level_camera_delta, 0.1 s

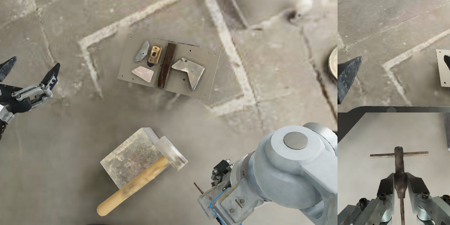R -63 654 -151, -40 87 -30, -62 -1 78, 17. L -401 516 113, 16 59 79, 98 -2 -18, 101. Camera 728, -25 97 2, 97 25 0

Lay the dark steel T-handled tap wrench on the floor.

R521525490499500499483
